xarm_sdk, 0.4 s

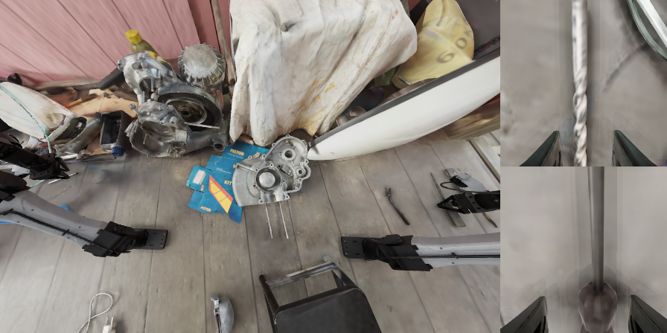R 167 -776 22, -3 6 -100, 16 -98 -7, 55. L 247 852 24, -10 17 -98, 90 44 -2, 36. Camera 92 3 612, 34 3 -94, 3 -100 -2
right.set_servo_cartesian([167.3, -776.1, 21.8, -176.0, 1.3, 9.6])
right.set_gripper_position(477)
left.set_servo_cartesian([246.8, 852.1, 23.6, -178.9, -11.5, 116.0])
left.set_gripper_position(308)

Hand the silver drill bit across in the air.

right.set_servo_cartesian([173.8, -784.1, 54.1, -179.3, 0.4, 10.0])
right.set_gripper_position(484)
left.set_servo_cartesian([245.5, 848.4, 19.6, -179.3, -11.3, 115.4])
left.set_gripper_position(299)
